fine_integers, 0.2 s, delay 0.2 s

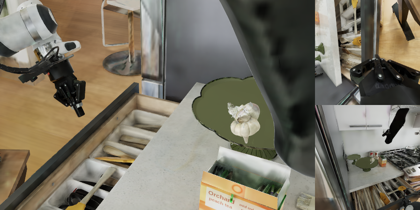R 306 333 -44, 42 -40 -82, -74 36 -56, 1. Camera 544 -652 585, -1 85 -52, 100 1 0
30649,33300,-4420,-14390,24522,-8703,117

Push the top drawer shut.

33722,32982,-9375,-13902,23988,-10725,162
